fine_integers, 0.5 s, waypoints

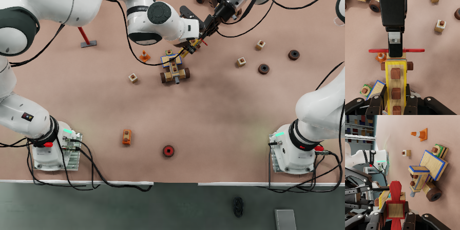R 400 -109 193, -59 68 -43, 29 -32 -90, 31. L 350 -54 191, 26 -29 -92, -75 -66 0, 31. Camera -264 -1 1123, 31 1 -95, 1 -100 0
39962,-10893,19266,-19143,-7286,4485,3097,35044,-5371,19143,26703,-11978,5421,3118

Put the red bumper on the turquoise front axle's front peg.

39912,-10889,19311,-19143,-7286,4485,4515,35061,-5320,19169,26703,-11978,5421,13
